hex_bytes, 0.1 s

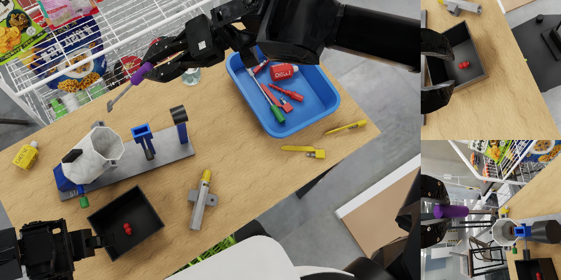R -129 718 411, -87 47 -17, 20 1 -98, 22. L -247 944 93, 17 97 17, -96 20 -17, 32. Camera 1077, 0 94 34, 100 0 0

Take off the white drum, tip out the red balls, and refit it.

87A7447FA876807850FFF72D81C7C488D82563FA74
